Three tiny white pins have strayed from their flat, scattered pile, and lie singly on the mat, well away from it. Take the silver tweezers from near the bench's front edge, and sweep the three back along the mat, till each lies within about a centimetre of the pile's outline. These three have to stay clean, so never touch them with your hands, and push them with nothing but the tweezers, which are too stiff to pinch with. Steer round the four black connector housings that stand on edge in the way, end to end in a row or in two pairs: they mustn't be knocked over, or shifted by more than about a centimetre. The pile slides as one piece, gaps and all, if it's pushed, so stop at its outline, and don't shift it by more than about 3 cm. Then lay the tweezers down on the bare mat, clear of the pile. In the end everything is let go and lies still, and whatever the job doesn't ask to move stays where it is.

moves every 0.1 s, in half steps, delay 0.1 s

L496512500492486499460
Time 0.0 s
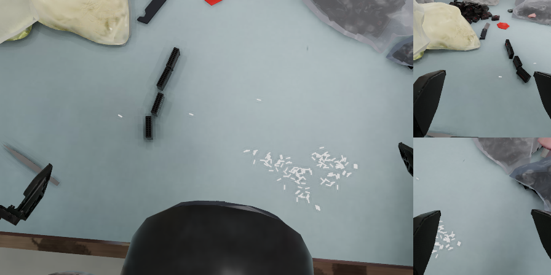C579 R572631276474560576595501531082e573627212 L434634270544527586589497455082e445642206

L492522501484472495460
L490530499478462496465
L488532497476460496484e512496483
L486532497476460496495e509498487
L492532499477462494500
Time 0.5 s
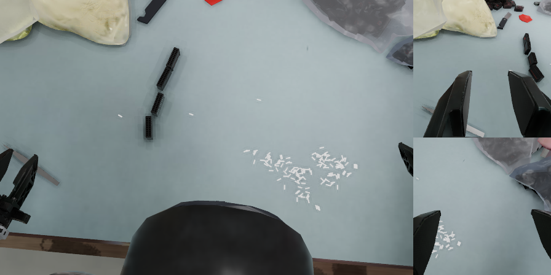C579 R572631276474560576595501531082e573627212 L432640270521539590598489481033e448642204

L492532499477462494500
L492534497475460494500
L500530496477466494500
L502528500479466494500
L498528498478464496500
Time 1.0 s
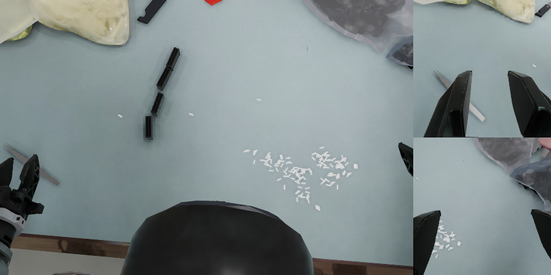C579 R572631276474560576595501531082e573627212 L429647269498552585598484512033e446640202

L497532492476464496500
L497534490475466492500
L500530496479466490500e480476474
L502520500485478491500e479472472
L502518502489478493500
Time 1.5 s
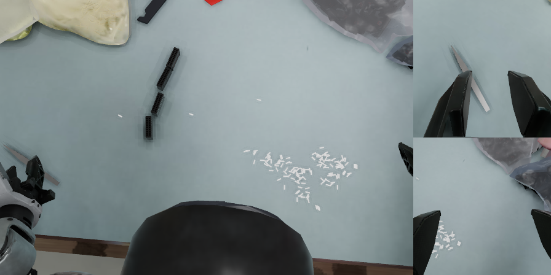C579 R572631276474560576595501531082e573627212 L427653268476568569590488543033e443640204

L498518502489476493500
L496518500488476495500e484492503
L498518500488476495500e480490504
L498518498488476495500
L496518496488478495500
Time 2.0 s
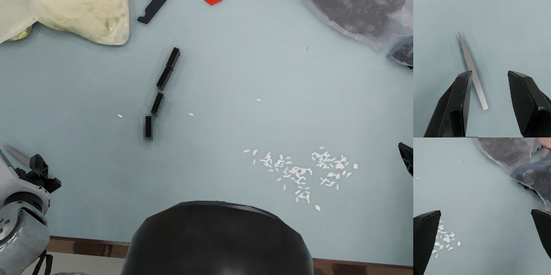C579 R572631276474560576595501531082e573627212 L427656268467573560581490557033e440638204

L496516498489482495500
L496514498490484497500e480488506
L498512498492484497500e478484502
L496512496492484499500
L494512499492484499500
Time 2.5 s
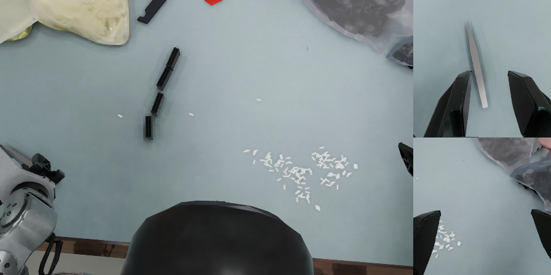C579 R572631276474560576595501531082e573627212 L426660268463579548572492569033e437637206

L494510499492484501500
L494508499494486501500e481488508
L494508497494486499500e478482504
L494508497492486499500
L496510498494484499500
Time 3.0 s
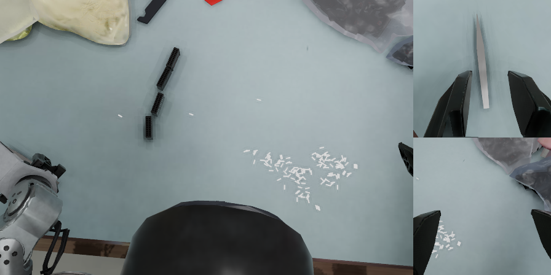C579 R572631276474560576595501531082e573627212 L425662268458582539564497576033e434635208

L494510499494486499500
L494510499492486499500e477482512
L492508499492486501500e463466511
L496506498496490500500
L500506498500492498500
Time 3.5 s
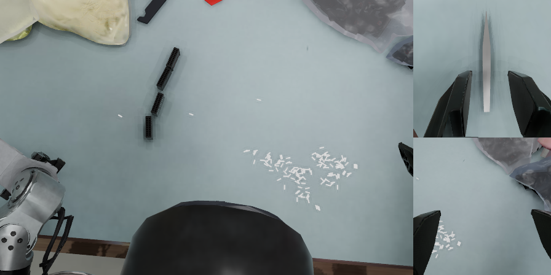C579 R572631276474560576595501531082e573627212 L425664268456584531558500582033e431634211

hold
hold
L496496500
L496496500
L496496500
L496496500
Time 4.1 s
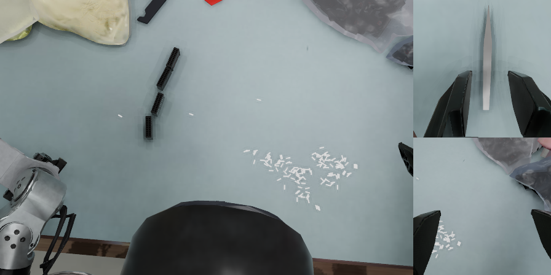C579 R572631276474560576595501531082e573627212 L425664268456585530557500582033e430633211

hold
hold
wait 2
L494504505498500498500
L489508507
L487512509495502494500
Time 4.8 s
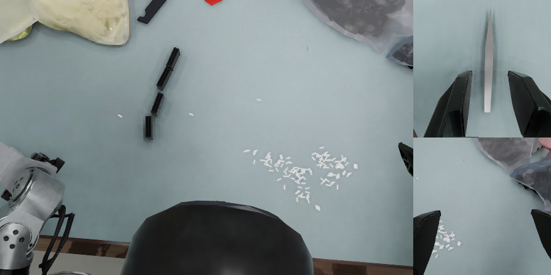C579 R572631276474560576595501531082e573627212 L424664268455584530556500583033e430632211

L489510509497502494500e485484507
L491510509497502494500e485482507
L493510509
L495512507497500494500
L495508507
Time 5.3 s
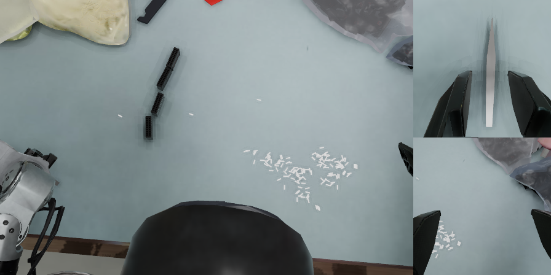C579 R572631276474560576595501531082e573627212 L420666269457586528556501583033e428630213

L495506507
L495506507498502496500
L497504506e509514507
L498506502
L498508500
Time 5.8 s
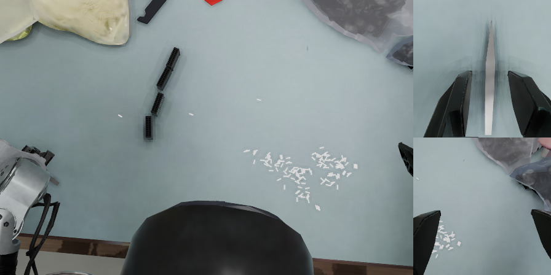C579 R572631276474560576595501531082e573627212 L420668270459587528557500582033e428632214

L500510502
L500512502
L502510502
L502510502
L502510502
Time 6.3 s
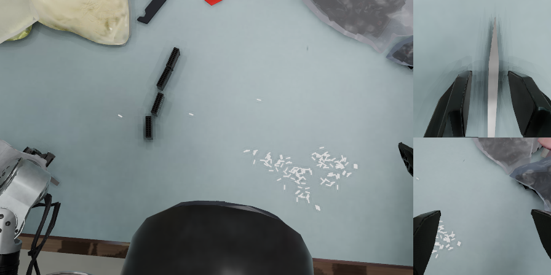C579 R572631276474560576595501531082e573627212 L419670270459587527556501583033e429632213

L502508502500500500485
L502506502500500500485
L502504504500500498474
L502502504502500498481
L502502502502500498492
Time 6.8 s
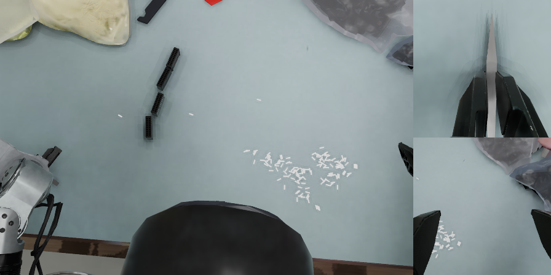C579 R572631276474560576595501531082e573627212 L419671270459587527556501583008e429633213

L502502502500500498492
L502502504502500498492
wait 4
L505492508502506500492
L509482513504512502492
L512474517504516504492
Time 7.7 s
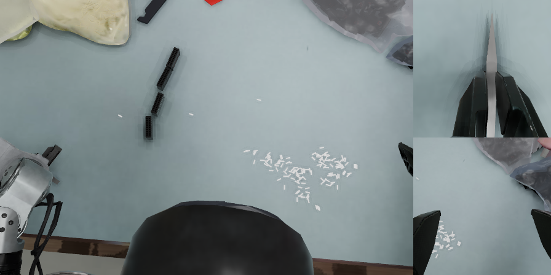C579 R572631276474560576595501531082e573627212 L420670271460587529558500582008e429633214

L512468521507516505492
L510468521509514505492
L510470519509514505492
L510474521507512505492
L512478525506512503492
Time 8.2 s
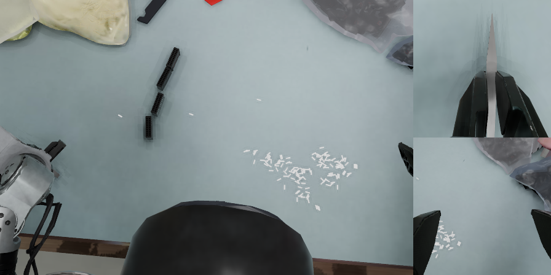C579 R572631276474560576595501531082e573627212 L423665275462584538567497574008e428631215

L515480527504512504492
L516482525504512504492
L516482525504510504492
L514482523503510506492
L514480525503510506492e494496525
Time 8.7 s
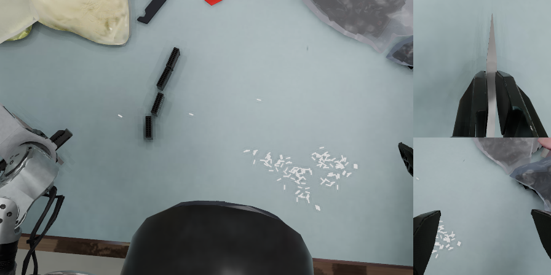C579 R572631276474560576595501531082e573627212 L426661282464582545573494568008e427631219

L514482525503512506492
L510488517502508504492
L509488515502508504492
L510486521504508504492
L513484527505510506492
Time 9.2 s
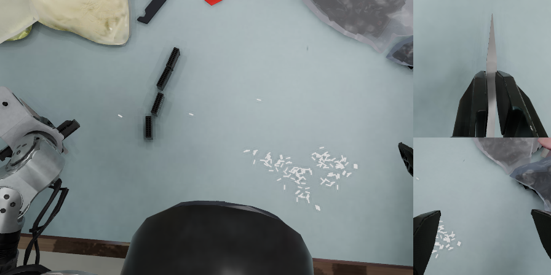C579 R572631276474560576595501531082e573627212 L429659286466580549577493563008e427631223

L513484527505510506492
L514484525505510506492
L514484525505510506492
L513484527505512506492
L511486527505510506492e492486523
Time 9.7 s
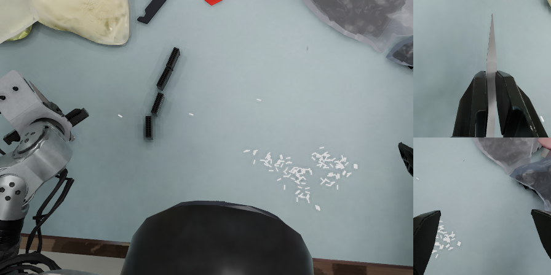C579 R572631276474560576595501531082e573627212 L434656292470578555583492556008e426631229

L511486527505510506492
L513488527505510506492
L515488529506510503492
L513488529507510505492
L511488531507510507492
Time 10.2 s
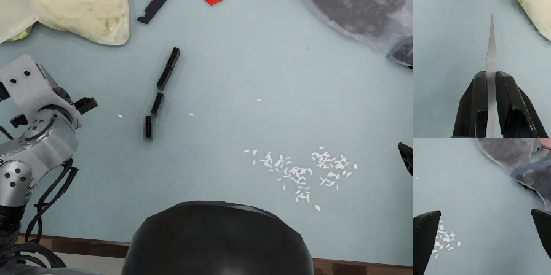C579 R572631276474560576595501531082e573627212 L437654298474575560587491548008e426630234

L511488531507510507492
L511488529507510507492
L506488524505508506492
L501490514491538537492
L497492508480568566492e483452532
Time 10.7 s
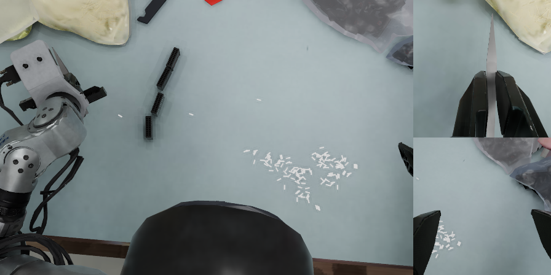C579 R572631276474560576595501531082e573627212 L441653303477573565592494539008e427628238

L494496503472588585492e483442538
L496502498468590589492
L489502495466590593492
L489502495466590593492
L485502493466590593492
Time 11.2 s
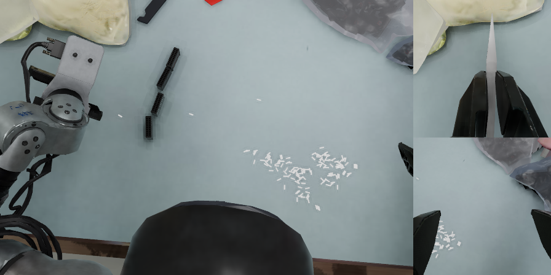C579 R572631276474560576595501531082e573627212 L442652304480573565576554463008e424615246

L482500496471588595492
L482500498473590595492
L488506497470592593492
L491510495468592591492
L493514493464594594492
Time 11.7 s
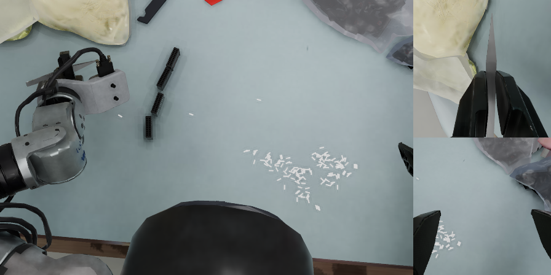C579 R572631276474560576595501531082e573627212 L440650305477572566488565425008e424600250

L491512493466596593492
L491512493466596593492
L493508495466596593492
L500502500468598593492
L498500502468598591492
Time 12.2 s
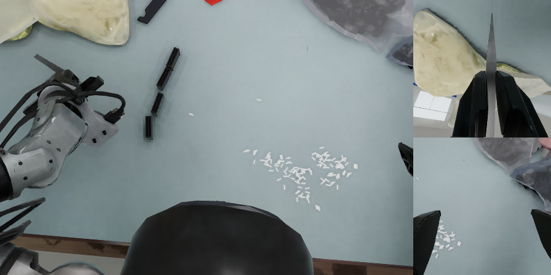C579 R572631276474560576595501531082e573627212 L440651304475572565412511454008e424594248

L496500502468598591492
L494498503468596591492
L494498503468596589492
L496498504468594589492
L492494505470594589492
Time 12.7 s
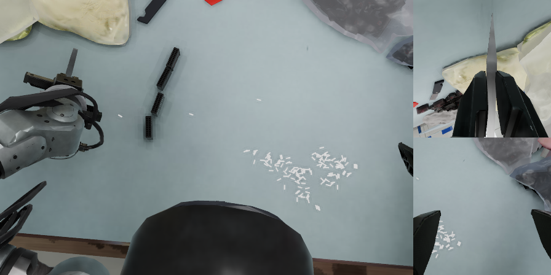C579 R572631276474560576595501531082e573627212 L441652304476572565415452522008e425592249

L494502501465566557492e512500523
L495512494460536528492e512500521
L504514498458516506492
L506508501462510501492
L500504502476506500492
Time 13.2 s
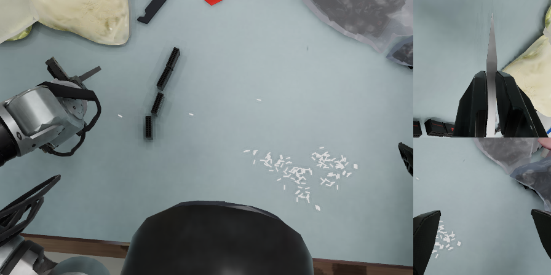C579 R572631276474560576595501531082e573627212 L442657302479586547450449570008e429591255

L498504500476504500492
L500506498474506500492
L500506500474506502492
L500504500478504500492
L500504502478504500492
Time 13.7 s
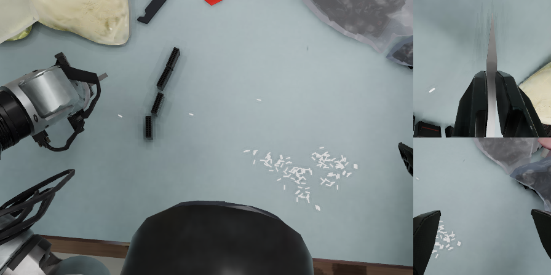C579 R572631276474560576595501531082e573627212 L443660300481593531454464581008e432590259

L500502504480504500492e528482522
L501500506482504502492e530480521
L498502502484502499492
L498508496482500500492
L498502502486502499492
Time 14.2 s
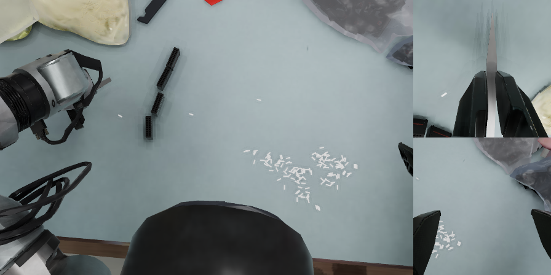C579 R572631276474560576595501531082e573627212 L443662298482597514456479588008e438588264

L498500504486504501492
L498500504486504499492e525490514
L498498504490502501492e523488512
L498498504490500499492
L500500500488500499492
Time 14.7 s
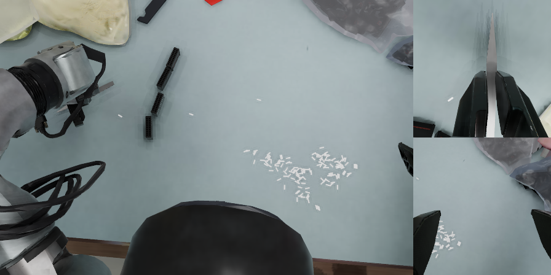C579 R572631276474560576595501531082e573627212 L443664297481598504460488591008e442588267

L500500504486502499492
L498500504486504501492
L497498506488504501492
L497496506492502501492
L495494509
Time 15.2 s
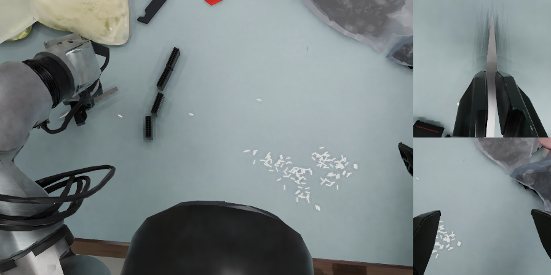C579 R572631276474560576595501531082e573627212 L445666296482598492462500593008e445590269

L495492509
L497490510
L497490510
L497490510
L499492508
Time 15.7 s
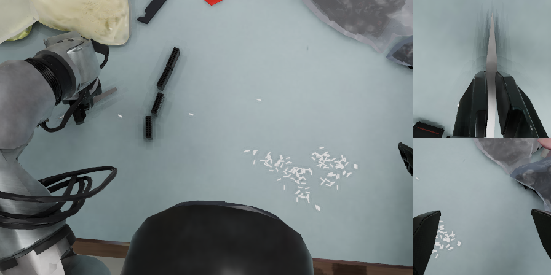C579 R572631276474560576595501531082e573627212 L444666296482598491462502592008e446590269

L501494506
L500496504
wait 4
L504502498500504500492
L508506495
L510508495498508500492
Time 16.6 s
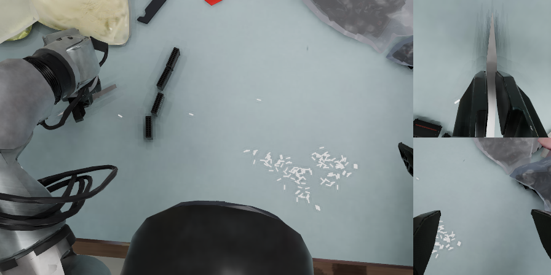C579 R572631276474560576595501531082e573627212 L444665297481598492463501593008e446590269

L511508493498506500492
L509510491
L505512489
L503512490498502498492
L505512489
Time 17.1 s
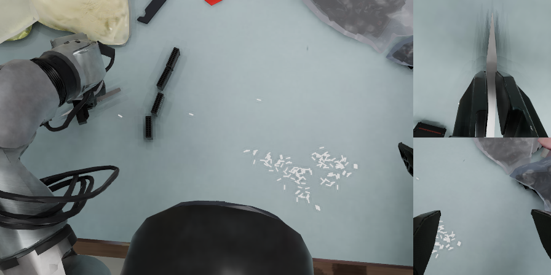C579 R572631276474560576595501531082e573627212 L446667296480598493467500594008e447590270

L505510489
L503512492
L503514492
L501516494
L503514492498498498508
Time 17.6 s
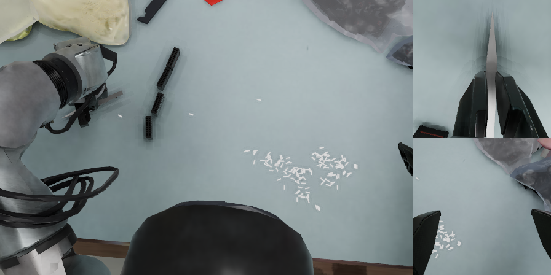C579 R572631276474560576595501531082e573627212 L446668296480598493468500595008e447590270

L501512490
L501510490498498500514
L503508490
L503506490498498498496
L503506490500498496489
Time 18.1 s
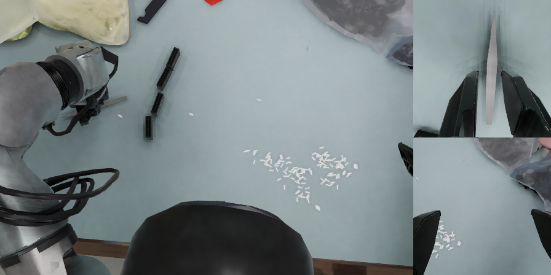C579 R572631276474560576595501531082e573627212 L446669295480598493468500595018e447591270

L503506490501498490493
L505504491503498484500
L507504493503500486500
L508502497501502492500
L506502499
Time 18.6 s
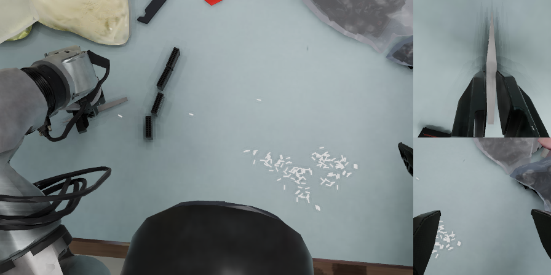C579 R572631276474560576595501531082e573627212 L446670294487599494466501594009e444591268

L504500500
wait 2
L502504500
L502504500
L501506494500506500500
L503506488498510502500
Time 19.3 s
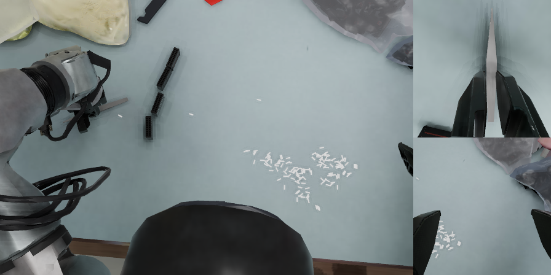C579 R572631276474560576595501531082e573627212 L447670294488599495468501595009e443590268

L504506482498514502500
L502502480498514502500
L506502475498512502500
L503502472498510502500
L505502467498508502500
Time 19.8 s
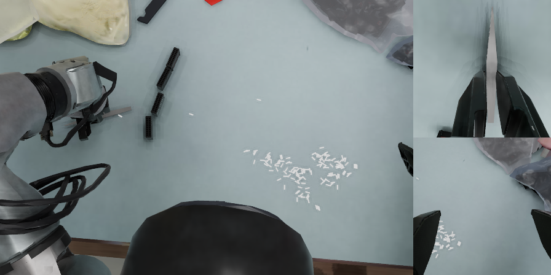C579 R572631276474560576595501531082e573627212 L448670291486599496477500597009e443589268

L505502463498506502500
L503504472
L503504470
L505502467
L505502465
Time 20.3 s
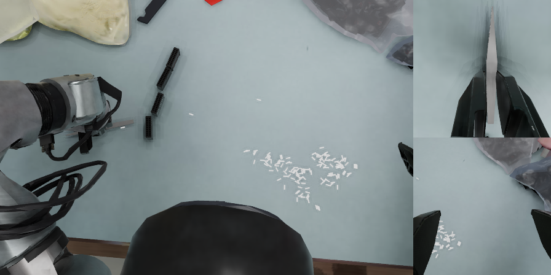C579 R572631276474560576595501531082e573627212 L449670285485599498482500598009e442588266

L507502465
L509502463498496500500
L510500461496494500500
L507500467496494498500e483510492
L507500467496490498500e481514492
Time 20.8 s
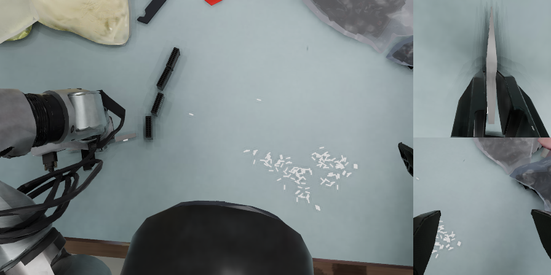C579 R572631276474560576595501531082e573627212 L451670279485599497480500598009e440587265

L509502465498486500500
L513500463498484500500
L511502465496484500500
L511502463496478500500
L512502461494472501500
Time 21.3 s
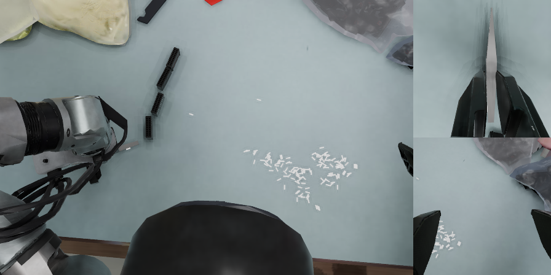C579 R572631276474560576595501531082e573627212 L452670274485599497469498595009e438589264

L513502463494476499500
L513502465494472499500e488516495
L515502464496466498500e487516493
L519500464494460499500
L521500468496460498500
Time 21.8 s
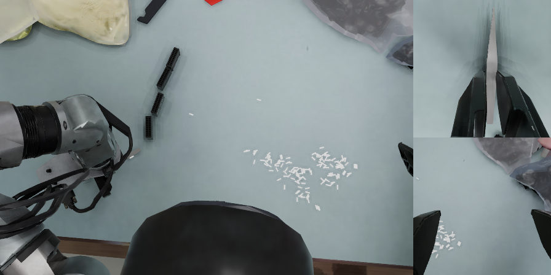C579 R572631276474560576595501531082e573627212 L454670269486599494450498586009e436591263

L519502470496458498500
L519502470494458499500
L519502470494458499500
L519502470494458499500
L522502472494458499500
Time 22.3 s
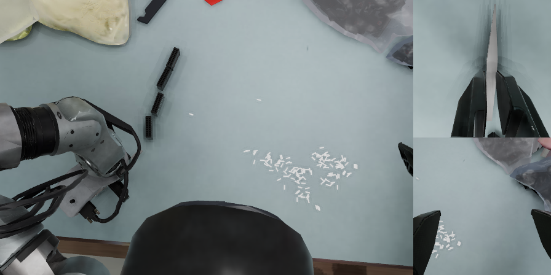C579 R572631276474560576595501531082e573627212 L458670266489599491424498565009e435592262

L521502470494458497500
L524502472494458499500e487514491
L524502474494458499500
L530500479496458496500
L531498483496458496500
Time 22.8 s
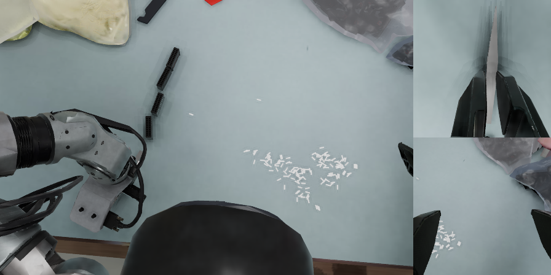C579 R572631276474560576595501531082e573627212 L462670263493599488408498539009e434594261

L533500483496460498500
L533500483496464498500
L527500483496472498500
L525500484494482499500
L523500484494488499500
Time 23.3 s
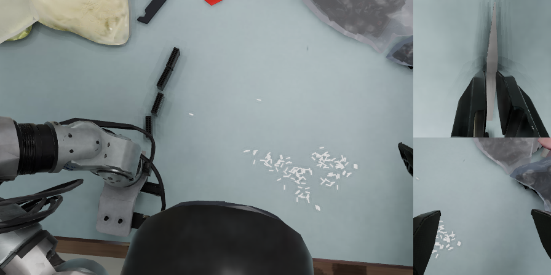C579 R572631276474560576595501531082e573627212 L467670262496599487401499517009e434595262

L523500486494490499500
L521500486496490498500
L521500486494492499500
L519500486494494499500
L515500487494494499500
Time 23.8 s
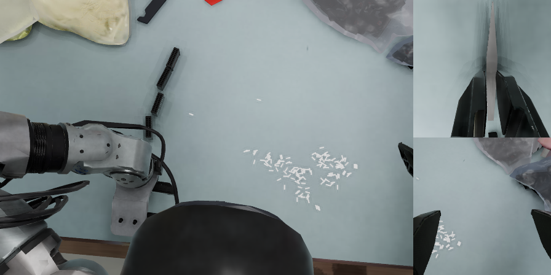C579 R572631276474560576595501531082e573627212 L472670261497599486401499512009e436596264

L513500487496496498500
L513500485
L515500485
L513500487494502499500
L513500487494502499500
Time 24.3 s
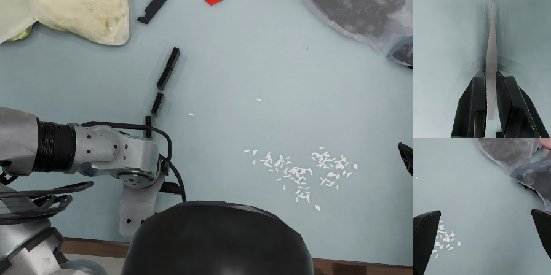C579 R572631276474560576595501531082e573627212 L474670261498599487401499511009e437596265

L513500487
L513500487
L513500487
L513500487496500498500
L513500487494502499500
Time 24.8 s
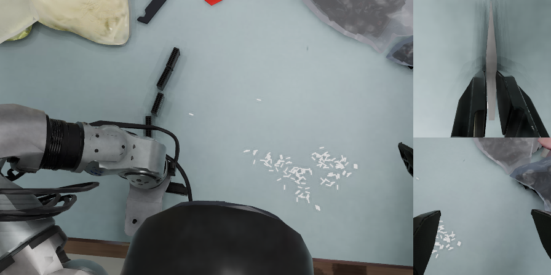C579 R572631276474560576595501531082e573627212 L476670261498599487401499512009e439597267

L511500485494502499500
L507500487e498512500
L503500488
L503500490
L503498492
